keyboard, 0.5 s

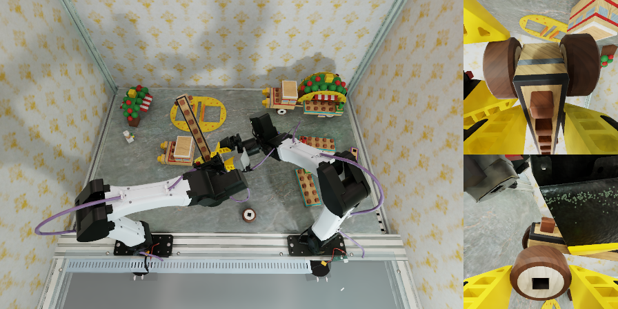R -32 766 419, -93 27 -25, -35 -84 42, 51. L -74 732 403, -15 40 90, -93 25 -26, 31. Camera 954, 1 87 49, 100 -1 0

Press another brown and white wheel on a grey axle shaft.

R> d1 s1 z19 L> d1 r1 l1 x31
